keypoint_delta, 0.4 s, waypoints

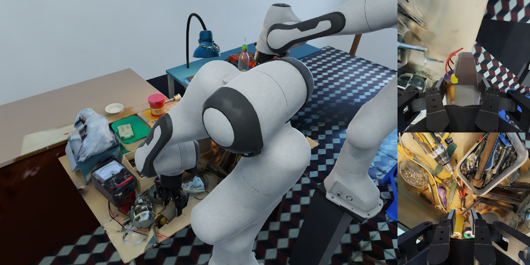R 243 614 1122, -17 99 3, -17 0 -99, 23. L -91 833 630, -2 96 -27, 78 -16 -61, 48. Camera 931, 0 62 79, 100 0 0

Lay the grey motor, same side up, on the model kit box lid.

R500500500 L514391525441514547507494503
